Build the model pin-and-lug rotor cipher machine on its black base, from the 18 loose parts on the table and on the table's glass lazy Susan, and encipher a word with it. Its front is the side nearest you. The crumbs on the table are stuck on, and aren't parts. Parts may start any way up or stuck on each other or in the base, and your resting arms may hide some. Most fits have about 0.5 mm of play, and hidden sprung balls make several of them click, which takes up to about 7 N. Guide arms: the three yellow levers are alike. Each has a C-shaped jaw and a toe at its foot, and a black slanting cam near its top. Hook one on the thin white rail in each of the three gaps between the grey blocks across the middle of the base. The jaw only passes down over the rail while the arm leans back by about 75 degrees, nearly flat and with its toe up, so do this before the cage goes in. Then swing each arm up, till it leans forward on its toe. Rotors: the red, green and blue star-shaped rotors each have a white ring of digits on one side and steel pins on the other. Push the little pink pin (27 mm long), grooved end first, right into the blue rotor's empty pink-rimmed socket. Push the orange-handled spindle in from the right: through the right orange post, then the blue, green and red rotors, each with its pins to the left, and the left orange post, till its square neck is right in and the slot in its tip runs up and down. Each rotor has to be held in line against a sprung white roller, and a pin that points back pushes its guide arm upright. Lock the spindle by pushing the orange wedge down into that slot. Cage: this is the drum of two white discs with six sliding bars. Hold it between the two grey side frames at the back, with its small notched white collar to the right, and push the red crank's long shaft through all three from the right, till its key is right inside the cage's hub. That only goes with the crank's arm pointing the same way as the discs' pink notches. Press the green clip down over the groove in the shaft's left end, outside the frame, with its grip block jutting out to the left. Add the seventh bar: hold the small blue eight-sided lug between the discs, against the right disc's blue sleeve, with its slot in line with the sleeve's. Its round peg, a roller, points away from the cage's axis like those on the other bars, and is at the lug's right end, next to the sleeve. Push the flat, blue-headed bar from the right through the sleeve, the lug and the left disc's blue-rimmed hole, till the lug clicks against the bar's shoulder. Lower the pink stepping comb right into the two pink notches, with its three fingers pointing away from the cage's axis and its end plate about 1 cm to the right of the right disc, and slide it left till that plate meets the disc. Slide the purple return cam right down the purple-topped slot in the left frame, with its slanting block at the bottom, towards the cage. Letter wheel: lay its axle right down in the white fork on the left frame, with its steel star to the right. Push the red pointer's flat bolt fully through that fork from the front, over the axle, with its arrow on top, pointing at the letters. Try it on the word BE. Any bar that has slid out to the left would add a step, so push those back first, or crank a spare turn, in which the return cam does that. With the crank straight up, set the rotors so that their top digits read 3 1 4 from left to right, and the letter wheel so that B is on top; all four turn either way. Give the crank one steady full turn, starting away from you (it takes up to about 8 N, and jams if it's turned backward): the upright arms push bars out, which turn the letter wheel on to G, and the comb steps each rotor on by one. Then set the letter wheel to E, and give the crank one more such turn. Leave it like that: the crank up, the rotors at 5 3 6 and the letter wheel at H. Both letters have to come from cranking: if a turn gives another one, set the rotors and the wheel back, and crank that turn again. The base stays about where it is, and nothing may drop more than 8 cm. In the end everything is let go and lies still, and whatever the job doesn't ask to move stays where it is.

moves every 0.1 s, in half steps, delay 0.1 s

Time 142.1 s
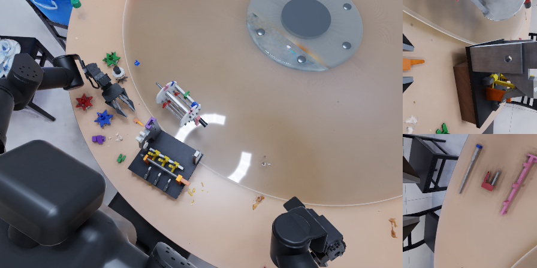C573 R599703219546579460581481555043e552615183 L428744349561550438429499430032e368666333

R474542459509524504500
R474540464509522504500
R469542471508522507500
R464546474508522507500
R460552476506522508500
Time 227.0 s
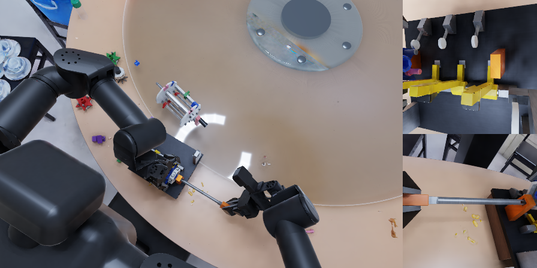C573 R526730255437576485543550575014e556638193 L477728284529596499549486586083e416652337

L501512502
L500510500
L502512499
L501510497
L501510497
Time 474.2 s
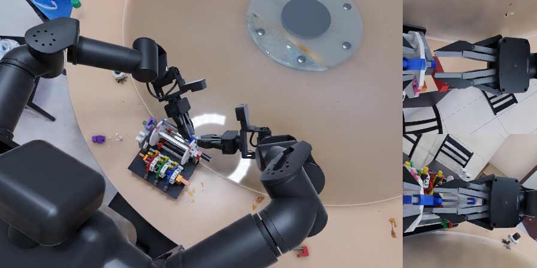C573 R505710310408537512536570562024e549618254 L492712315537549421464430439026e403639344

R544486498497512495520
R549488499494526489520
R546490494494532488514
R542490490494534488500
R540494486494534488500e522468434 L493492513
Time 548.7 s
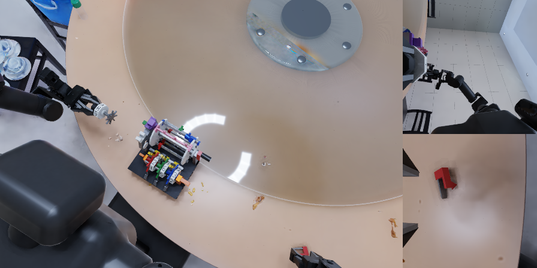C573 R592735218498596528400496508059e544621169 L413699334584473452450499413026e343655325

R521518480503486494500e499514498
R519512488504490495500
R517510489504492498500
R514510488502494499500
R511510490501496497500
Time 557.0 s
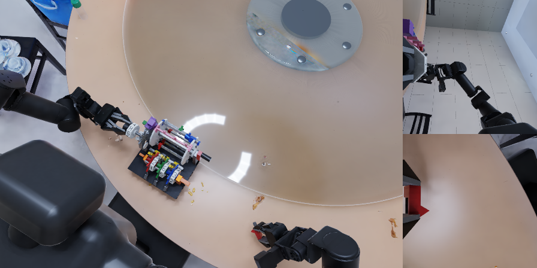C573 R551738236459591508466476591037e554631185 L441702318584473452450499413026e351664326

R440510511485530519490
R439510513485530519490 Le491504491
R441510512485528519490 Le490504489
R439510513485528519490
R443510512485528519490
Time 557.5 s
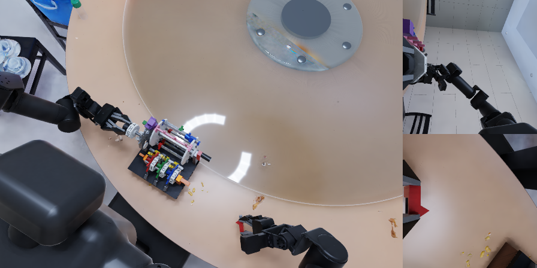C573 R539739241449585511494483598037e553633185 L441702318584473452450499413026e350664325

R445510511486528521490
R446512510486530521490
R448514509485530519490
R451512510487528518490
R455512510487528518490
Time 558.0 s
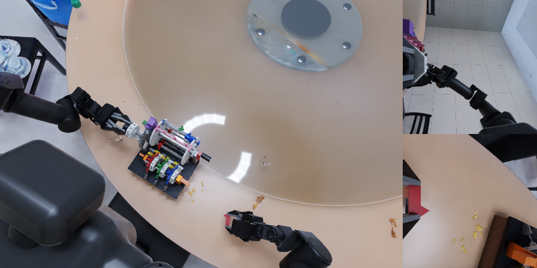C573 R527742245439577518524496597037e553635186 L441702318584473452450499413026e350664325

R459514508485530519490
R461518507487526518490
R463518506489520514490
R470516502492514511490
R481516498497506506490
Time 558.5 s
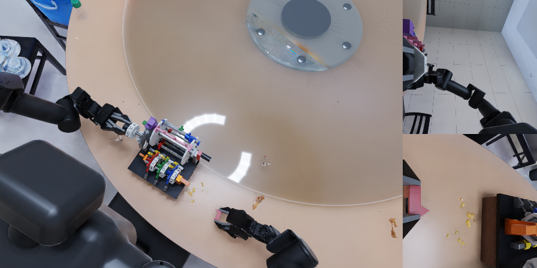C573 R520745248434571525544509589037e554637188 L441702318584473452450499413026e350664325

R492518497
R496516497 Le492504493
R495514498 Le491504491
R495510498
R495510498
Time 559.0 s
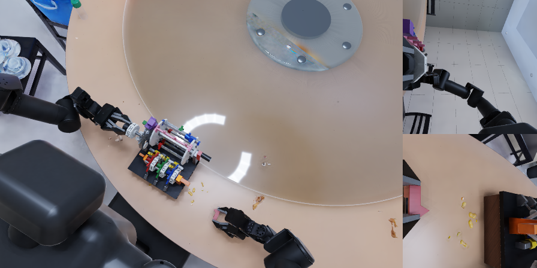C573 R519749248434571525544510589037e554640190 L441702318584473452450499413026e349665324

R496510497
R494510497
R495508498e505502513
R495506498e505500513
hold
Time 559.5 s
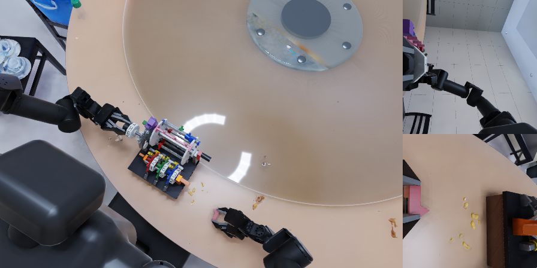C573 R519751248433570525544510589037e555640192 L441702318584473452450499413026e349665324

hold
hold
hold
R499502498500500500524
R499502498500500500524
R499502498500500500522
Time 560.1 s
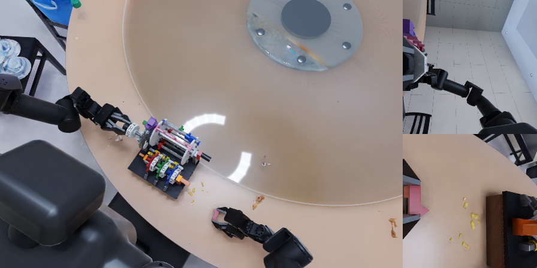C573 R519751248434570525544510589053e555640193 L441702318584473452450499413026e349665324

R497500499500500500507
hold
hold
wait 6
R512488496 L501506502
R523476493 L501512502503500501490
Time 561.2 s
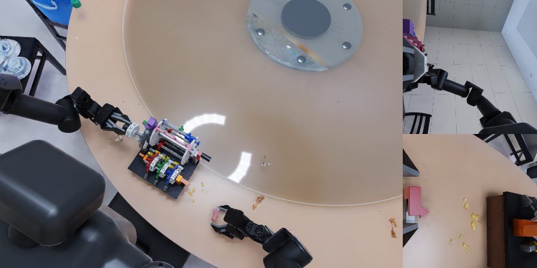C573 R519750247433570525544510589059e555640192 L441702318584473452450499413026e349665324

R530470493 L503510501
R528470497 L501504502
R520474499504486495485
R513478500505470493485
R507480505507464492489
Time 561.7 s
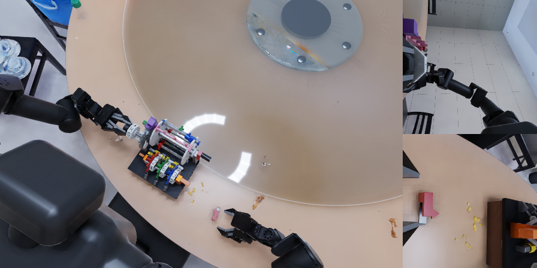C573 R524744244433572518535508593048e554637189 L441703318584474451450500414026e349665324

R508482507509464491500
R505482509509464491500
R503482510506464490500
R499482512506464490500
R497484513509464491500
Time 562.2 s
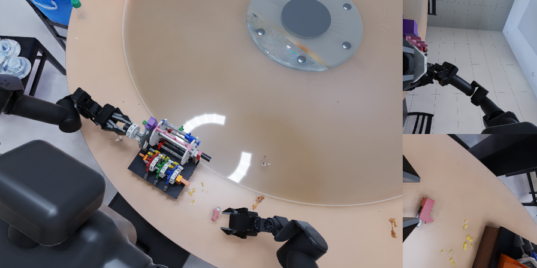C573 R525740244436577501503502600045e555636192 L441703318584474452450500413026e350665324

R495484512509462491500
R494484510507462492500
R493484513507464492500
R493488513506464490500
R490488512507462492500
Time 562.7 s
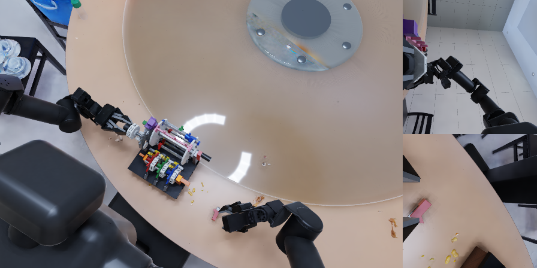C573 R524738246445582485470497595045e557636196 L441703318584474452450500413026e350666324

R490488512507462492500
R490490512509464491500
R490492512509462491500
R489494510506462490500
R489494510506464490500
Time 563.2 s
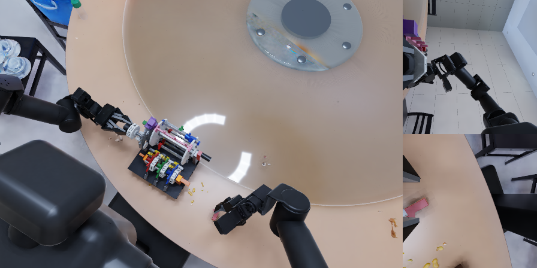C573 R521736247459588474440496580045e558636202 L441703318584474452450500413026e349666324

R488496508507464492500
R490498507507462492500 Le494504492
R490502507507462492500e504496538 Le494504492
R489504506507462492500e504496538
R492504502505470493500
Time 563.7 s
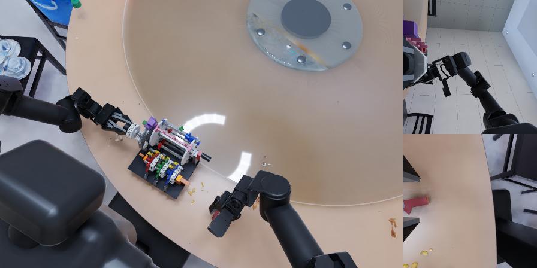C573 R519737248476592469417497555045e559637209 L441703318584474452450500413026e349666323

R493506499503478494500
R495508498502480495500
R495508498500484496500
R497504499501492497500
hold
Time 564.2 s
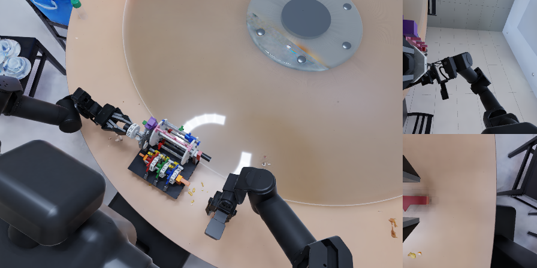C573 R518738248485593468409500542045e559637214 L441703318584474452450500413026e349666323

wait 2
L502504499
L502506499
L502508499
L501508502
L501508502
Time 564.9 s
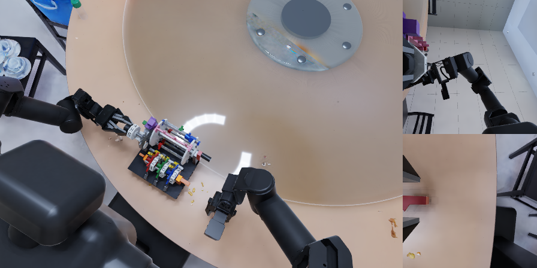C573 R518738248485594468409500542045e559637214 L442705318584474452450500413026e349667323

L501508502
L501508502
L501508502
L501508502
L500508500
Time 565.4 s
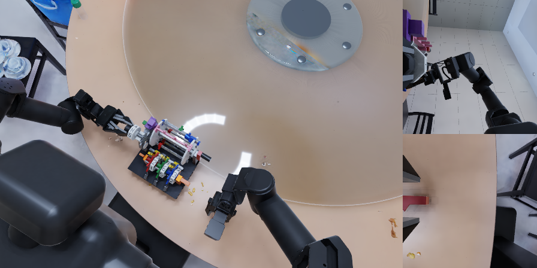C573 R518738248485594468409500542045e559637214 L441707318584474452450500413026e351668322

L500504500
hold
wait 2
L501508502
L501512502
L500510500
